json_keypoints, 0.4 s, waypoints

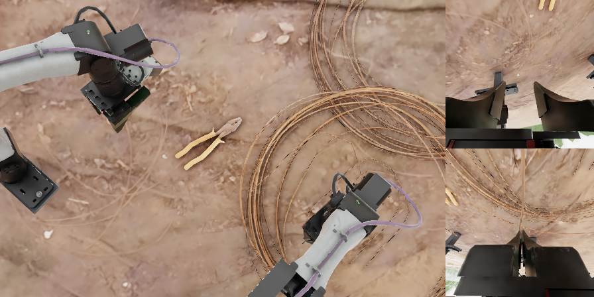R 315 -292 365, 3 15 -99, -13 -98 -15, 0. L 222 190 437, -3 -15 -99, -10 -98 15, 60. Camera 68 -258 1570, 22 19 -96, 65 -76 0
{"right": {"points": [311.7, -309.7, 483.6, 316.4, -282.1, 366.4, 313.9, -302.0, 363.4]}, "left": {"points": [226.1, 208.5, 555.8, 218.3, 151.3, 443.3, 226.6, 229.5, 431.1]}}

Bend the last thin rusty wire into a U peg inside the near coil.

{"right": {"points": [357.2, -421.5, 473.3, 357.0, -391.7, 356.6, 355.9, -411.4, 353.3]}, "left": {"points": [227.0, 208.4, 559.6, 219.7, 149.6, 447.9, 227.7, 228.2, 434.6]}}
